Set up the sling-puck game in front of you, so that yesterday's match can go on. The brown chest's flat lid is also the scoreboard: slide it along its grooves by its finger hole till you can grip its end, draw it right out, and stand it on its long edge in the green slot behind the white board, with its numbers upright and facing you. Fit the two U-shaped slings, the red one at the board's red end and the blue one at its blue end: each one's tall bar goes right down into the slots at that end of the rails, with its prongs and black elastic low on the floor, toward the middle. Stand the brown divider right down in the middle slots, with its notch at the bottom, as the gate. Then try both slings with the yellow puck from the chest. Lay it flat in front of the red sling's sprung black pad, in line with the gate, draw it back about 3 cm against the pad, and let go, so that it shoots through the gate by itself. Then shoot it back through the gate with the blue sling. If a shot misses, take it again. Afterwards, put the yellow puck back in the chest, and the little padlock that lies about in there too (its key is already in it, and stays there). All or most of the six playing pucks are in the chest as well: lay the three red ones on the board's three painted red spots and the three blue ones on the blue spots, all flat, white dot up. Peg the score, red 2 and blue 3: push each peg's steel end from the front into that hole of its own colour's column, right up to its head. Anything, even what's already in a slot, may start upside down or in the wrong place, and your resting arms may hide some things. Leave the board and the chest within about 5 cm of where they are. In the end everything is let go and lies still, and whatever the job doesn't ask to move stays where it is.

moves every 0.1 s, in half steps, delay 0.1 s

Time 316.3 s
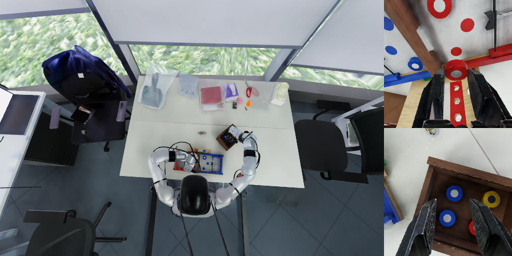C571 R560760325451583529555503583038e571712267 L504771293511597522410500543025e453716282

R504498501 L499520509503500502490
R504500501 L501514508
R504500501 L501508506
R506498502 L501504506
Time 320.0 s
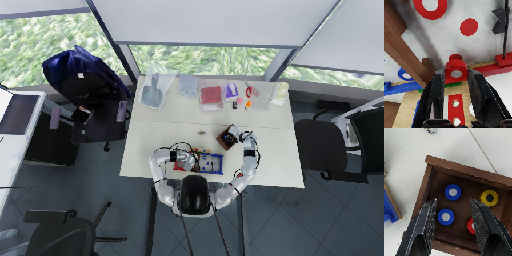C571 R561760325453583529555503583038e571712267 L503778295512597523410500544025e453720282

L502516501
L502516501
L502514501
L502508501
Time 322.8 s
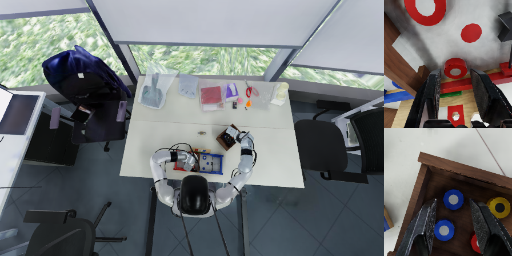C571 R558768327452583528554503584038e568717270 L504781295512597523410500544034e454722282

R500518500
R499518502
R499514502
R502508501
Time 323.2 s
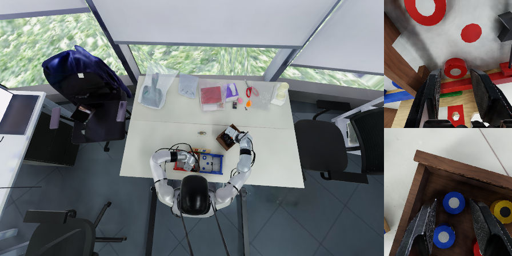C571 R558770327452583528554503584038e567719271 L504781295512597523410500544034e454722282

R504504498
R502504497
R502504497
R504504498
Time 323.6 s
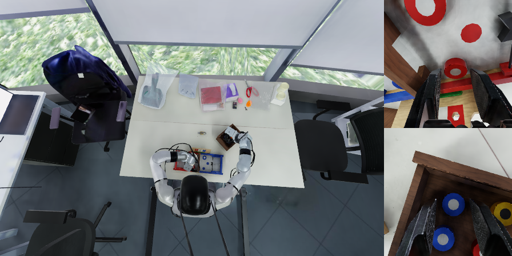C571 R558770327452583529554502584038e567719271 L504781295512597523410500544034e454722282

R504504498
R504504498
R504504498
R504504498500500500462
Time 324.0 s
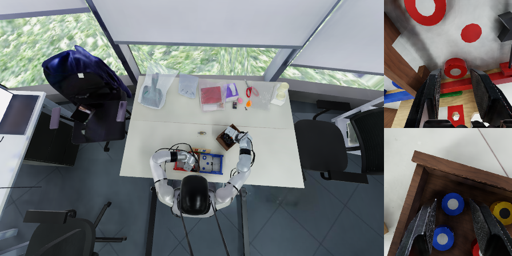C571 R558770328452583529554502584038e567719271 L504781295512597523410500544034e454722282

R502504497500500500462
R502506497500500500475
R502504497498500499476
R502504497498502499476
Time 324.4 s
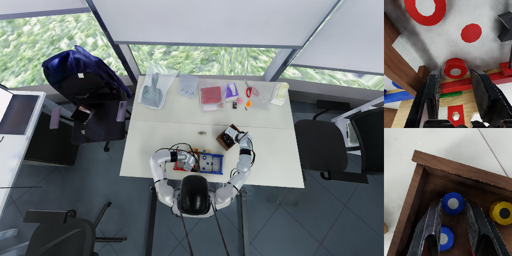C571 R558770327452583529554502584025e567719271 L504781295512597523410500544034e454722282

R502504497
R501504498
R502504497
R502504497
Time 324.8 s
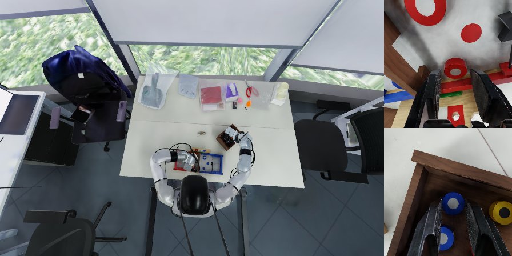C571 R558770327452583529554502584025e567719270 L504781295512597523410500544034e454722282

R502504497
R502504497
R502504497
R502504497
R502504497
R502504497
R502504497
R502504497
R502504497
R502504497
R501504498
R501504498
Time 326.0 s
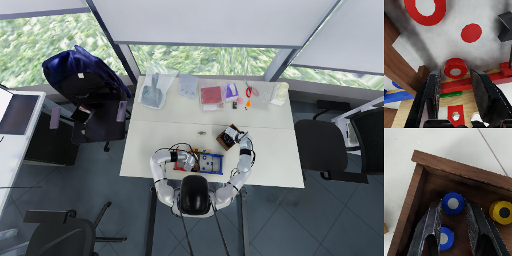C571 R558770327452583529554502584025e567719270 L504781295512597523410500544034e454722282

R502504497
R501504498
R501504498
R504504498
R501504498
R501504498
R501504498
R501504498
R501504498
R502486497 L500482500
R501470498 L500464500
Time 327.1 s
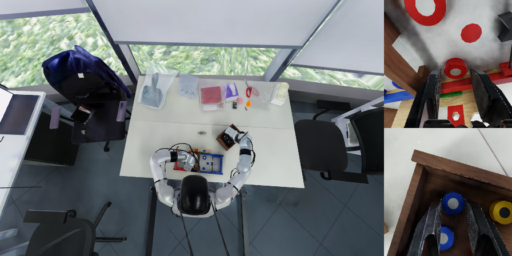C571 R558770327453583529555502584025e568717270 L504781296512596524410500544034e454721282

R498444496500496500490 L500452483497490498504
R492430494501492498490 L500452468495482494500
R484430477501482496490 L499464456491472489500
R472436463499472494490 L497474452489466488500
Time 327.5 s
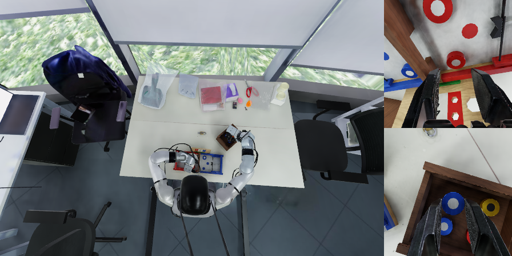C571 R558758326453583528552501586025e570712268 L503774292512597522407503536037e452719282

R471454465498472496490 L497484459490472490500
R466460461499466494490 L494486464491468491500
R463460455499462494490 L489486468490464490500
R459460447502456494490 L482486470489456488500e480494491
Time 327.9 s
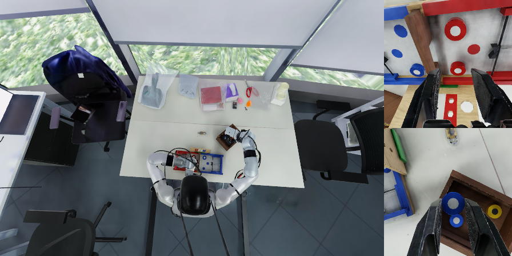C571 R553750319451585518535500594025e572706265 L502772284513597519402510516037e449720280

R455466446502452494490 L480486476490456490500e480486491
R455474446501452496490 L474490484489456492500
R454478448501452496490 L475494487489456492500
R455486446501454496490 L468492497491454491500
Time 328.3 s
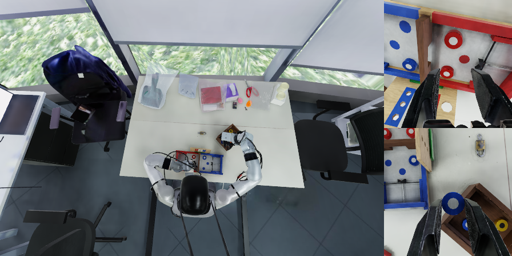C571 R546745310450587504509500600025e574703261 L498770282514598516402516489037e445720278

R456490447501452498490 L470490501491454491500
R456496447501452498490 L467490506493454493500e473484483
R456500447502452501490 L469492510493454493500e475482483
R456506447502452501490 L464494514493454493500
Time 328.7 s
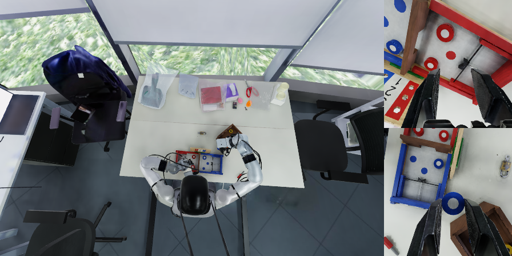C571 R539745300452587490482501598025e575702260 L492768283514598517410520462037e440719275

R458510448500452503490 L462496515493456493500
R456520447500452503490 L463494521496456492500
R455526446499452504490 L464492524496456492500
R455532446499452504490 L463494525497454490500
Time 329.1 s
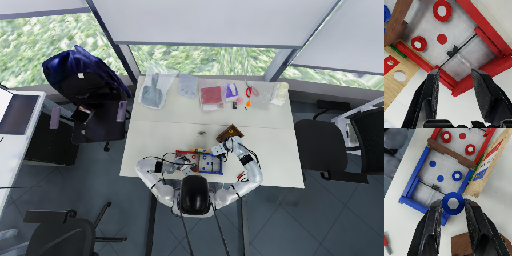C571 R533749291456587477456502590025e575703261 L486767286514598517424521439037e435718271

R457538446498452506490 L460494528499454492500
R459548447497454505490 L461494531500454490500
R461554448495456507490e484516526 L463492532501456491500
R471538465498470506490e486506520 L474494523500470493500
